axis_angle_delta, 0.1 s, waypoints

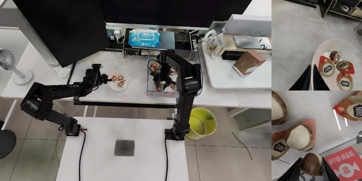R 282 -214 45, -34 1 -94, -49 -86 16, 35. L 346 148 57, 73 -35 -59, -19 -93 32, 5. Camera -177 -49 890, 46 0 -89, 4 -100 2

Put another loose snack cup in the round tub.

right position: 3.1 3.3 10.3; rotation: 0.52 -0.59 -0.62 12.6; gripper: 1.3
left position: 0.0 0.0 0.0; rotation: -0.61 0.36 -0.71 0.4; gripper: 0.0
